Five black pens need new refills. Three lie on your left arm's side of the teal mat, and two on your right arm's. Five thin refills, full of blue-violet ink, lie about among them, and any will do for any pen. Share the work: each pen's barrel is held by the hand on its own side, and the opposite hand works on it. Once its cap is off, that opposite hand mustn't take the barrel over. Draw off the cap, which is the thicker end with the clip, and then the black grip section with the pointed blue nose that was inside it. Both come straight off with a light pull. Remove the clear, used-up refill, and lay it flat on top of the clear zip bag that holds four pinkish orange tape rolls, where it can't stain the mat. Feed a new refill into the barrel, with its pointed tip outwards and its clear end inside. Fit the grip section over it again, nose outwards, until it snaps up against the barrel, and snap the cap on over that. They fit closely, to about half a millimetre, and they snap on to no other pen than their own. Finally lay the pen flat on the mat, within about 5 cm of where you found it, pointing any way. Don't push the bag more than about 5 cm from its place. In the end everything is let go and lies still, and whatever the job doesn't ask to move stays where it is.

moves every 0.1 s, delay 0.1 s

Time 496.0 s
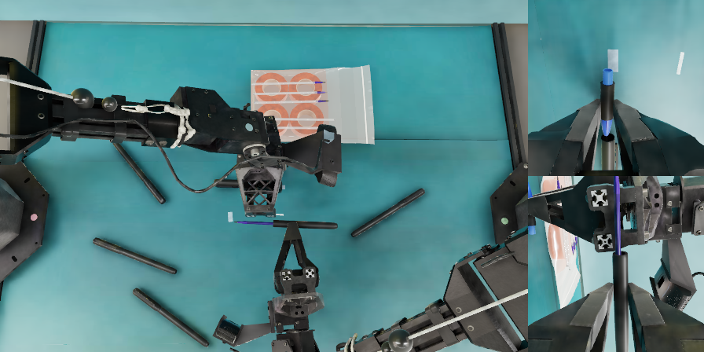C573 R514677287493499600499400499009 L503698309510600499499499400007

L450458471501503496494
L450464465500503497494
L454467463500503497494
L473474463500503498494
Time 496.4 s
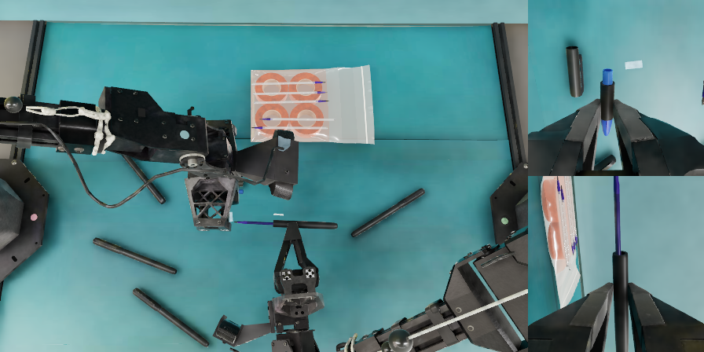C573 R514677287493499600499400499009 L487684300513599499497499400006

L489480465
L501490476
L507492486
L509493494
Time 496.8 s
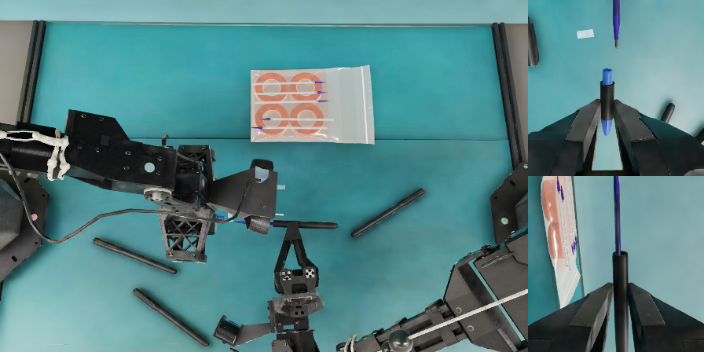C573 R514677287493499600499400499009 L483679290513599498495499400006

L507496498
L504498499
L503497498
L503498498
L504497499
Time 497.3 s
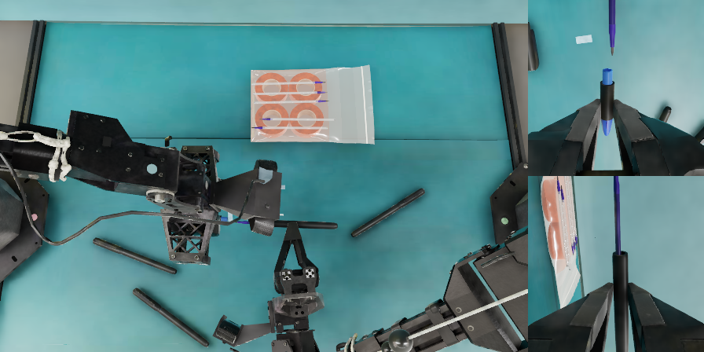C573 R514677287493499600499400499009 L484678289514599498496499400006

L502499498
L501499498
L500500499
hold
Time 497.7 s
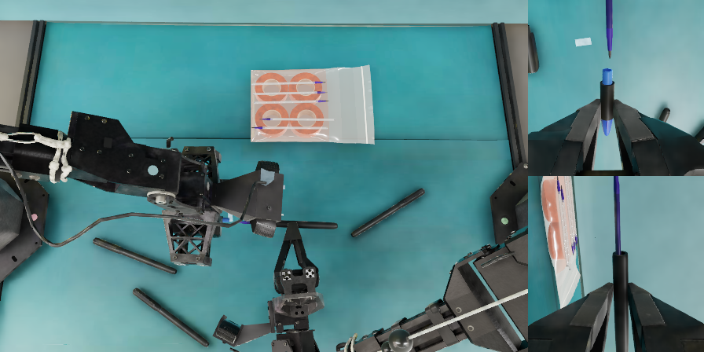C573 R514677287493499600499400499009 L485678289514599499495499400006

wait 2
L503500500
L506500499
L507500499
L507500499
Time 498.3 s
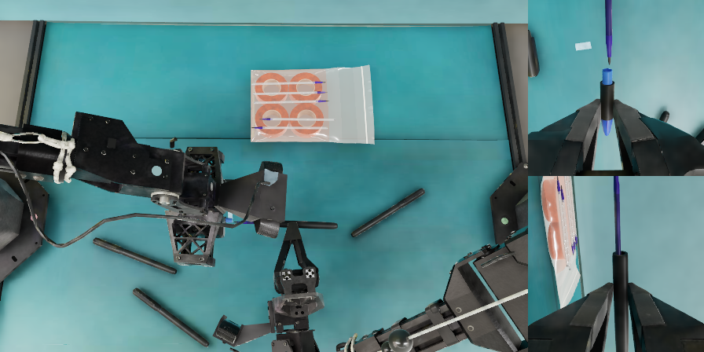C573 R514677287493499600499400499009 L486678289514599499495499400006

L506500499
L507500499
L508500499
L508499499
